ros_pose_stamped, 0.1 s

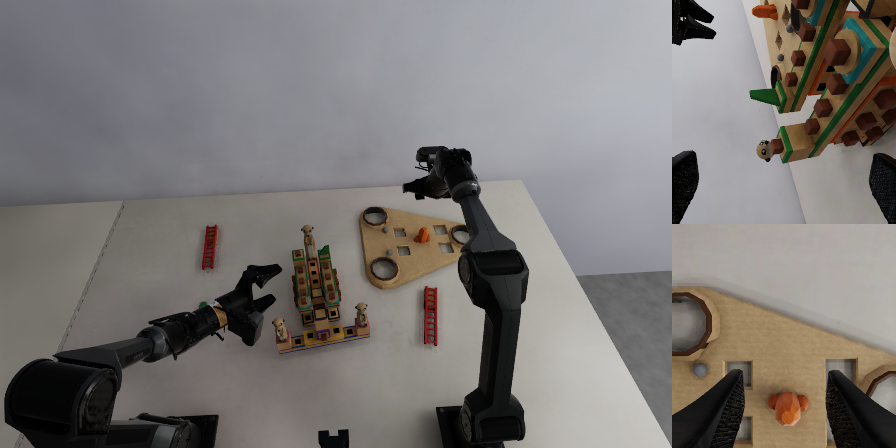R 554 -291 171, 43 2 -90, 2 -100 -2, 46. L 294 120 168, 62 -70 -36, -23 27 -93, 99. Camera -96 -35 887, 62 0 -79, -3 -100 -3
right_pose: {position: {x: 0.5536, y: -0.2909, z: 0.1713}, orientation: {x: -0.976, y: -0.006, z: -0.219, w: 0.011}}
right_gripper: {position: 0.0465}
left_pose: {position: {x: 0.2937, y: 0.1196, z: 0.1676}, orientation: {x: -0.289, y: 0.771, z: -0.529, w: 0.205}}
left_gripper: {position: 0.0988}

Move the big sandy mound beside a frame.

right_pose: {position: {x: 0.5452, y: -0.2861, z: 0.1642}, orientation: {x: -0.973, y: 0.102, z: -0.208, w: -0.011}}
right_gripper: {position: 0.0463}
left_pose: {position: {x: 0.2936, y: 0.1195, z: 0.1677}, orientation: {x: -0.288, y: 0.771, z: -0.529, w: 0.205}}
left_gripper: {position: 0.0987}
